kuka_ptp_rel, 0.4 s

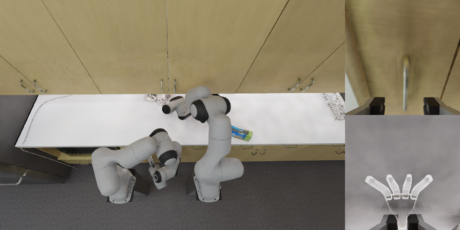R joints 3 45 19 -109 -105 140 0, 612 -94 17, 62 -29 -73, 43 90 1, 10. L joints -65 74 -12 -128 82 80 -67, 203 144 -113, 90 44 1, 1 0 -100, 40. Camera -160 -46 1230, 48 -1 -88, -1 -100 1

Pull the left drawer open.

R: GRIP(0.0)
L: PTP_REL {A1 1.33, A2 -0.56, A3 3.02, A4 -0.28, A5 2.86, A6 1.75, A7 0.55}
